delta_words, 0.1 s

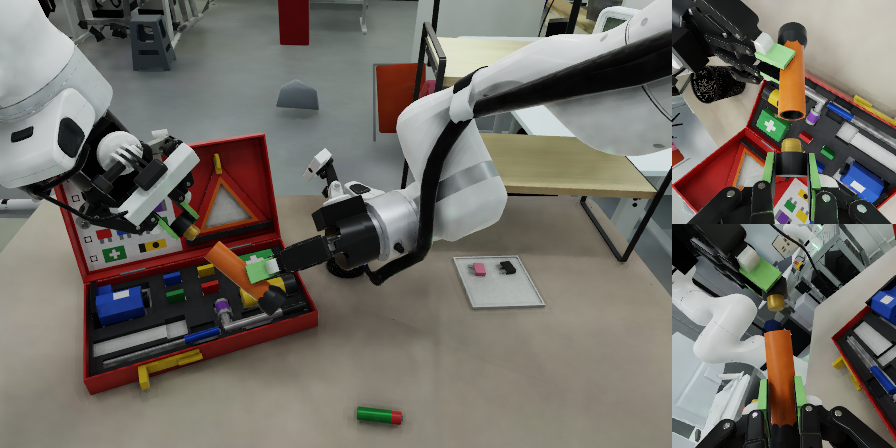R -91 410 422, -89 7 -44, -27 70 66, 26. L -182 345 447, 35 90 27, -58 43 -69, 26. Camera 582, 2 61 79, 100 -3 0

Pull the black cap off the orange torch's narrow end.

R close 26 L left 4 up 3 away 1 tipaway 0 close 26
